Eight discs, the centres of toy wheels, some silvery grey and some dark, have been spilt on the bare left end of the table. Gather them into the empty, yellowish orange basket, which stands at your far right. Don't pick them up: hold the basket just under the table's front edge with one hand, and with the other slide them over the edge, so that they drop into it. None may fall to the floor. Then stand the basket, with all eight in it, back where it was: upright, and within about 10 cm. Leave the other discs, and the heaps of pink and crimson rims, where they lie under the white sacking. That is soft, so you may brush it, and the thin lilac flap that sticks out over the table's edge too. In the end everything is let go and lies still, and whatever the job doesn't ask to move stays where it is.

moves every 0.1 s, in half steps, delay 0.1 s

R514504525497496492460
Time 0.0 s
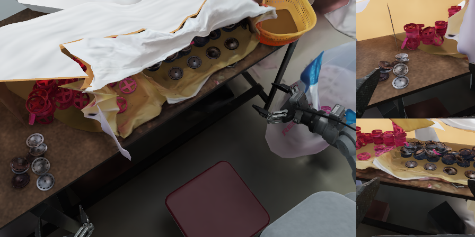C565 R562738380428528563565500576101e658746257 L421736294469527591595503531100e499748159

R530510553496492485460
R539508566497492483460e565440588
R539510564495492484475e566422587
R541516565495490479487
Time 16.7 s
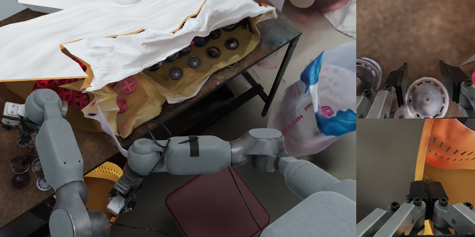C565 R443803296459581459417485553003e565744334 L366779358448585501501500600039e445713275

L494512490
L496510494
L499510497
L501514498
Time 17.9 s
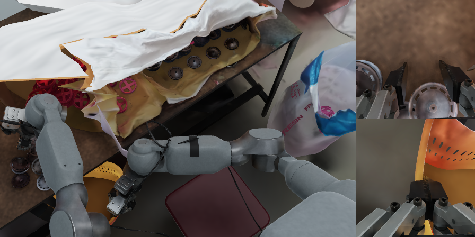C565 R443802296459581459417485553003e565744334 L365783357447585501501499600039e445715275

L529502501500496496500
L557502502499492493500
L574500508499498493500
L577502512499504493500
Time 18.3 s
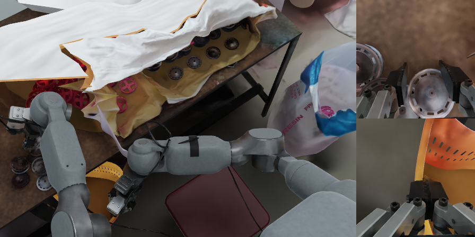C565 R443802296459581459417485553003e565744334 L371783357449586499497499600039e445717274

L573502505499518493500
L570502499500532496500
L562502493499536497500
L562500493499538497500
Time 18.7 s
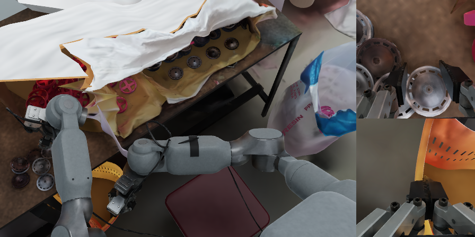C565 R443802296459581459417485553003e565744334 L385783359453588506513500599039e442723265

L557500488500540496500e463506430
L554502482499538497500e457492429
L546500478498538499500
L555500480497540496500
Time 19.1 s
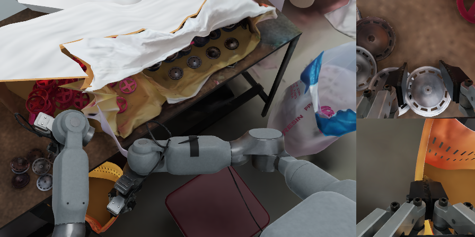C565 R443802296459581459417485553003e565744334 L396783356459589518539499592039e435725251

L554502473497540496500
L556502468497540496500e463468430
L556502459497536496500e461456429
L554500451496534500500
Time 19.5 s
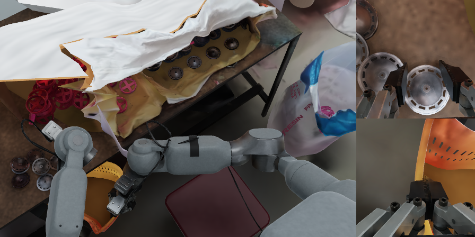C565 R443802296459581459417485553003e565744334 L407783350468591527563499577039e430722238

L554500451495528497500
L553502453496522496500
L546502453497516496500e481460453
L543502454497514496500e480454459
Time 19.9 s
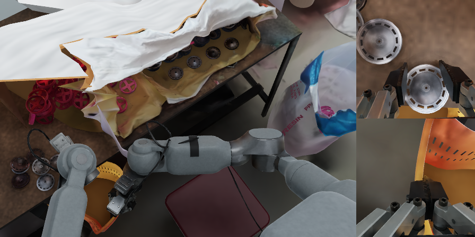C565 R443802296459581459417485553003e565744334 L415783342474592530575500566039e426718228

L535498453496512500500
L535496457497508501500
L515472461507494508500
L493450461514482516500e491462451
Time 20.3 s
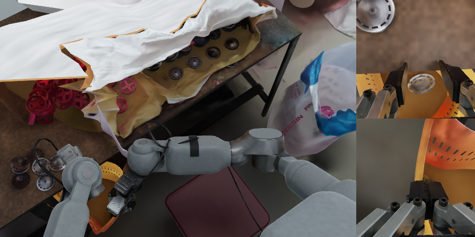C565 R443802296459581459417485553003e565744334 L423782332477592531579499561039e423711219

L484436465519480521500e492460453
L479434470520480523500
L482438469521478521500
L483440467520478519500
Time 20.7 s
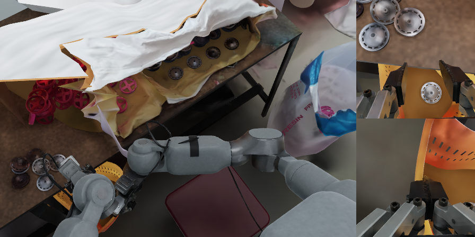C565 R443802296459581459417485553003e565744334 L418770326458582538568500573039e422706210

L492464480511488510500
L501488494
hold
L497498496
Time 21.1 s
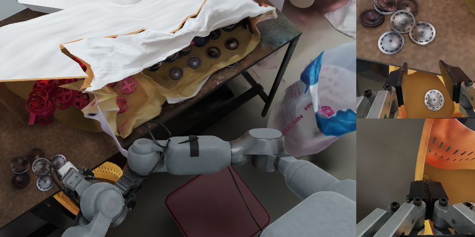C565 R443802296459581459417485553003e565744334 L417764323451577541563499578039e423705207

L497498496
hold
R498500499 L470504498498490499500
R497500496 L442510500497482496500
R497500496 L427512504496478494500
R496502498 L422508504497476492500
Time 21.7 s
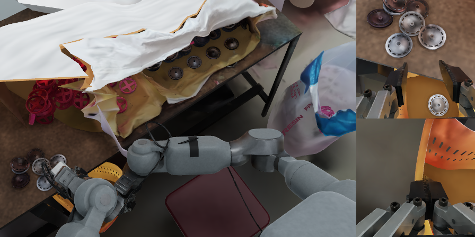C565 R443802295459581459417484553003e564744334 L410765322449579535556499583039e422706209

Re496486512 L422508504497476492500
R498502499e497484514 L423508502496478494500
R500502504 L425510503496478494500
R499502502 L423508502498478495500
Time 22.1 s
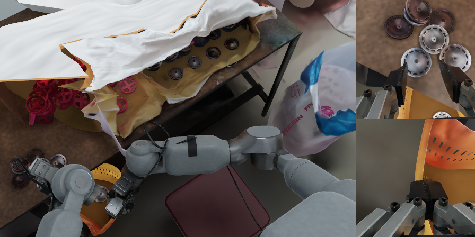C565 R442802294459581458417484553003e563742335 L395768323449582525542498591039e422706214

L423508502499478493500e495488533
R498502499 L425510503497478492500e495484538
Re497486510 L423508506496478494500
R498502499e496484512 L426512505497478492500
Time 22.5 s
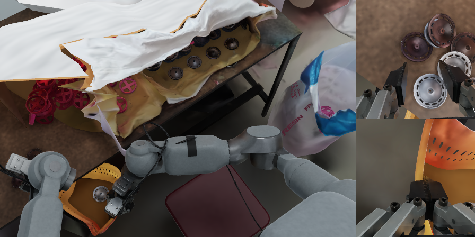C565 R442802294459581458417485553003e563741335 L380770323450585516528499596039e422705221

R500502504 L426514501497478492500
R500502504 L426512501498478495500
L436526504498482495500
L445542504500486496500
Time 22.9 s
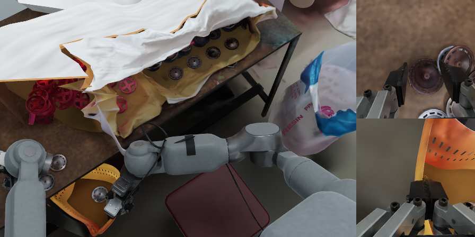C565 R441802294459581459417484553003e562739336 L366773324452588506513500599039e422706230

R500502500 L463548502501492498500e504500524
Re499486511 L479550496e502500514
Re498484513 L515532496499498497500
R502502505 L546516498500496496500
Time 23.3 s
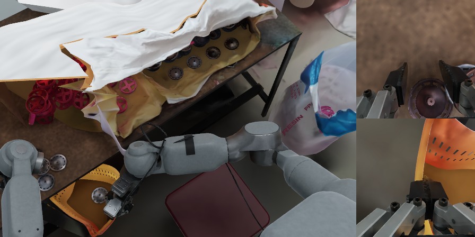C565 R441802294459581458417485553003e562739337 L361782324453588504508500600039e423706234

L564508498499496493500
L567502495499494493500
L569502496499490493500
L572502500501488494500
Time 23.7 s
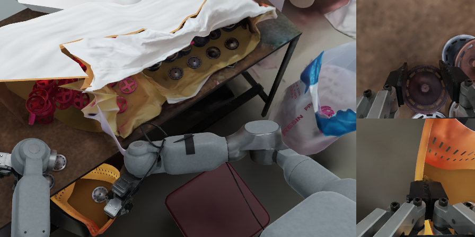C565 R441802294459581459417485553003e562738338 L372783323457590501502500600039e423707234

Re499484511 L572502504500486496500e498488513
Re498484513 L571502506500486496500e499482520
L566502506499488497500
L564502507499488497500
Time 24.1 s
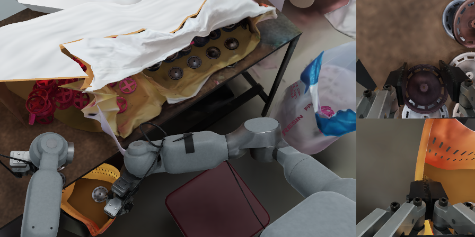C565 R441803294459581459417484553003e562736339 L386783323460592497490499600039e423706236

L563502509499502497500
L558500509499518497500e495474497
L548500502499528497500e489470481
L538502501498536499500
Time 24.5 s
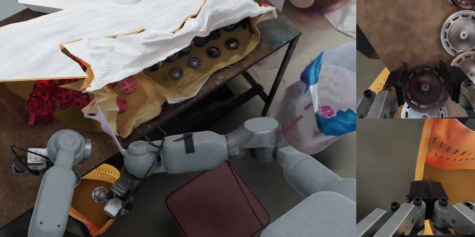C565 R441803294459581459417485553003e562736339 L398783325462592498495500600039e423703237

Re499486511 L538502499499536497500
Re499484511 L541502498502536496500
R501502503 L546502494501532498500
L549502487500526500500e494478472
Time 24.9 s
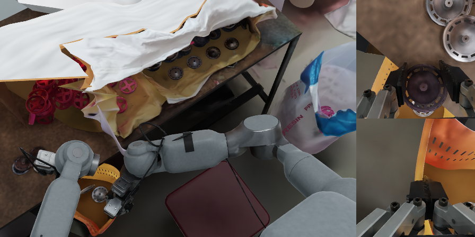C565 R441802294459581459417484553003e562734340 L405783324463593507520500598039e421700230

L539484488504524506500e494470468
L521464484505522512500
L509452487510524516500
L501450489513528518500
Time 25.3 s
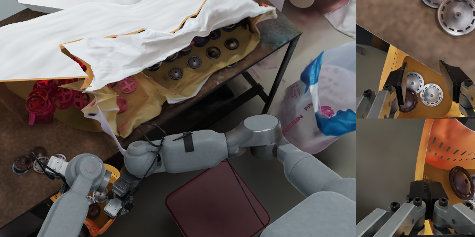C565 R441803294459581459417485553003e561734340 L411779321459590516535500594039e420696223

Re498486508 L504472493506518510500
Re497486510 L504478493504516509500
R503502504 L498472495507520513500e502476461
L499472488508518511500e502476456
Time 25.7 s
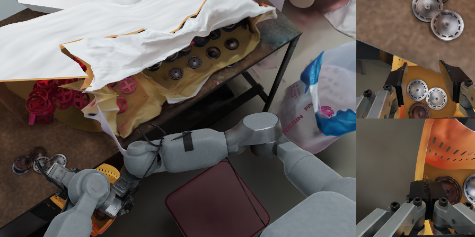C565 R441803294459581459417484553003e561732341 L410772320454584527549499587039e420693214

L503482495504510506500
L504488497503508504500
L501486498504510506500
L498486495504510506500
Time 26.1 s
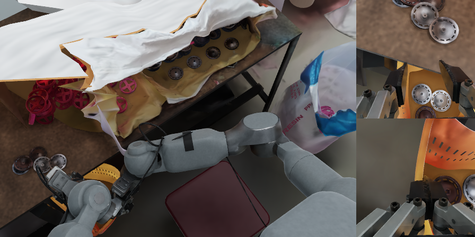C565 R441803294459581459417485553003e561732341 L409767318451581533555499583039e421690207

L502486496503510504500
Re496488507 L501486498504508504500
Re496486507 L501486498504508506500
L504492497503508504500
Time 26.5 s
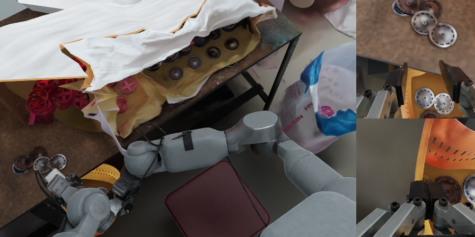C565 R441803294459581458417485553003e561731342 L409765317450578538560500580039e421690203

L503496499
hold
L503500504
L503500504
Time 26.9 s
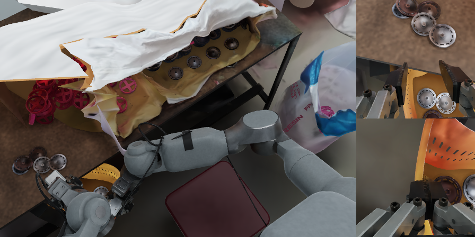C565 R441803294459581459417485553003e561731342 L409764317450577540562500579039e422689201

L503500504
hold
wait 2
L474504507499486497500
L447510516498472495500
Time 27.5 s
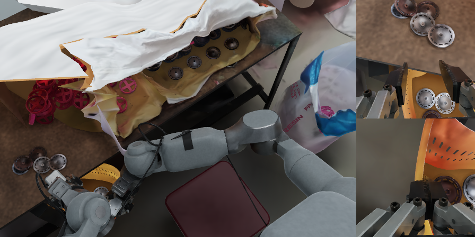C565 R441803294459581459417485553003e561730342 L409764317450577539561499579039e422690202

L430508519498464495500
L428508518499462493500
L430508519499464493500
L430508519496464494500
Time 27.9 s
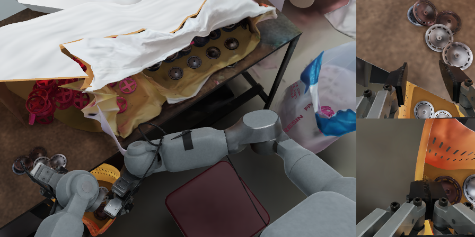C565 R441803294459581459417485553003e561730342 L397767321447580527541497591039e420691213

L429510516496464494500
L429510516498464495500
L431512513499462493500
L433514513497462492500
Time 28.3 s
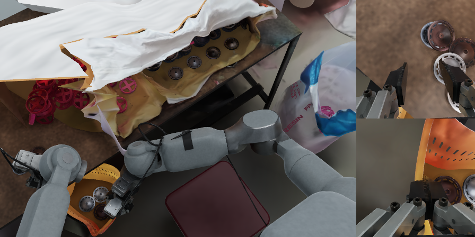C565 R441803294459581459417485553003e561730342 L385768325445583514521497598039e420692225

L431512513496462494500e513496578
L433512513497462492500e516494580
L430512510496464494500
L429514507496464494500
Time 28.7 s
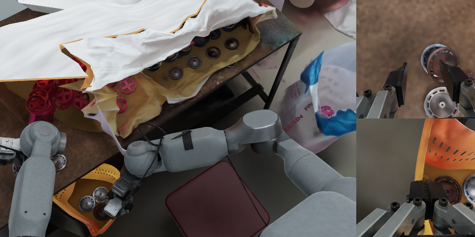C565 R441803294459581459417485553003e561730342 L371771330449586498493498600039e423692243

L444532505498470495500
L454546502497478496500
L471554499499488497500
L483548498
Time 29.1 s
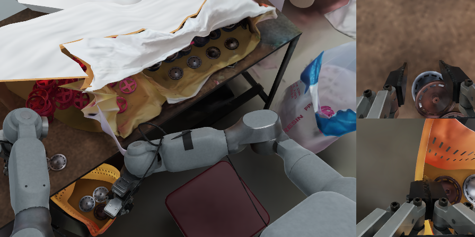C565 R441803294459581459417485553003e561730342 L361778332453587489476499597039e428696257

L519532503499504497500
L550520512500512496500
L570510517501524494500e483514458
L575506511499530493500e479512447
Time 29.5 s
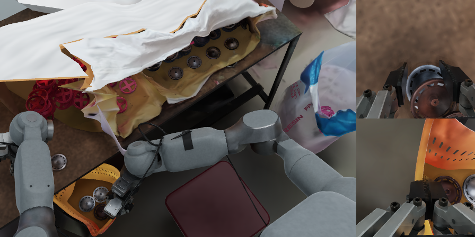C565 R441803294459581459417485553003e561730342 L363783334454588491479499598039e429698257

L580506506500534491500
L577502503498538495500
L571502497500540496500
L567504495500540496500
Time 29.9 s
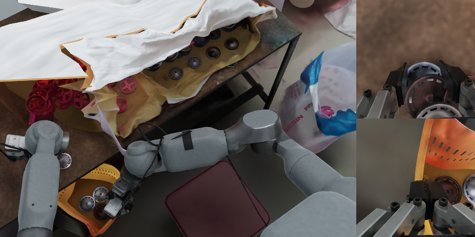C565 R441803294459581459417485553003e561730342 L379783335456590503506500600039e424699245

L564504487498538495500
L565504486497538496500
L566502479499536497500
L569502474498532495500
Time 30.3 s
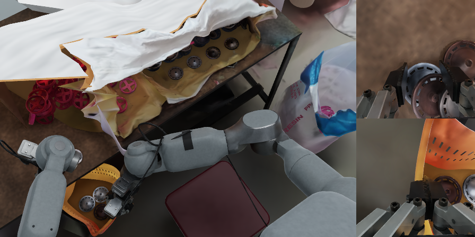C565 R441803294459581459417485553003e561730342 L391783333461591514533500594039e421697234

L563502471498518495500
L561502472498506495500
L556502472497488496500
L550502471496472498500
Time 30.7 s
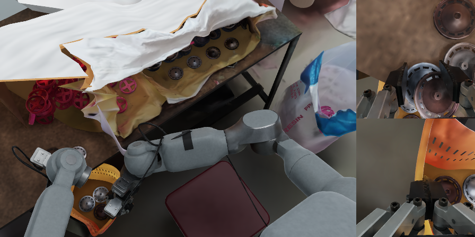C565 R441803294459581459417485553003e561730342 L403783328465592517542499591039e420696227

L552500481499470497500
L551498487499470497500
L531480487503496508500
L516460486506522514500
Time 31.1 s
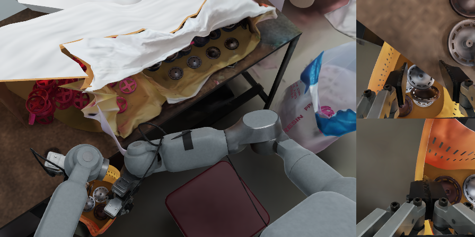C565 R441803294459581459417485553003e561730342 L412782324463592510524499597039e421697229

L504454479507528517500e493462443
L499452484509530518500e495460439
L497454483508532520500
L496456480508532520500
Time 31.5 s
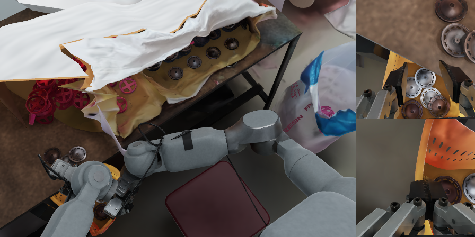C565 R441803294459581459417485553003e561730342 L412774322455587522540498592039e420692220

L500458482509532518500
L498456481509532518500
L502476487506518510500
L506496492
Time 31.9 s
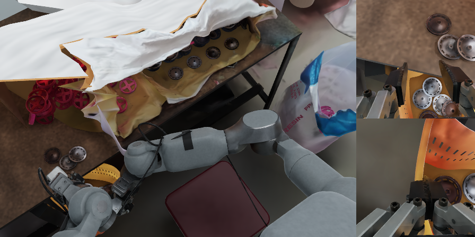C565 R441803294459581459417485553003e561730342 L410764318450577539562500579039e421689204

L504500500
hold
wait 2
R508500506 L480508517498484495500
R516500513 L462514537496468491500
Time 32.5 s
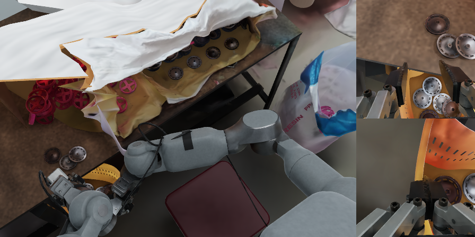C565 R442803294459581459417485553003e561730343 L410764319450577539561499579039e421689204

R520500514 L447512547496462491500
R520498510 L445512547496462491500
R516498508 L445514544496460491500
R516498508 L446514545496460491500
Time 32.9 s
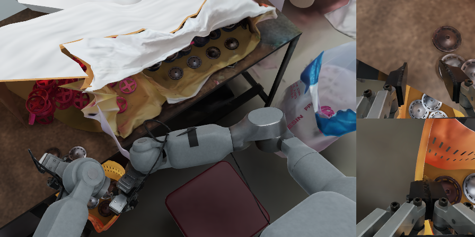C565 R445803297459581459417484553003e565730344 L402767328448582524539497592039e420690223

R514498507 L445514544496460491500
R514498507 L445514544496460489500
R513498506 L445518542496460489500
R511498505 L446518540496460489500e531502598
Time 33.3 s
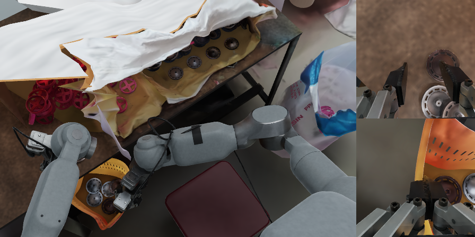C565 R448803299459581459417484553003e568730346 L392770338451587508512498599039e423692242

R509498504 L454534533497468492500e533510586
R507498504 L453542528497474496500
R505498503 L472552515497486496500
R504498500 L487550509
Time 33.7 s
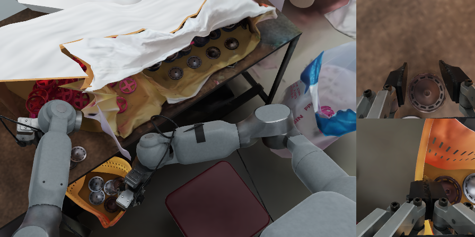C565 R450803301459581459417484553003e570730347 L384777345454589497493499600039e429695258

L512534504498484499500
Re497490505 L536520504499472497500
Re497490505 L558508513499480497500
L561502517499488497500
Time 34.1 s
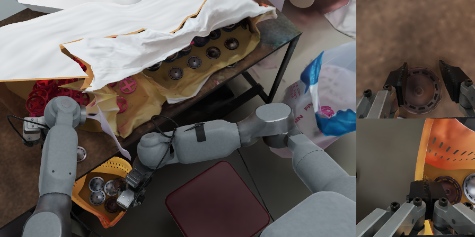C565 R450803300459581459417485553003e570729347 L387783347456589492480499598039e433698265

L564502519499506497500e507512508
L568502520499524497500e495510488
L560504510497532496500
L547502505499536497500
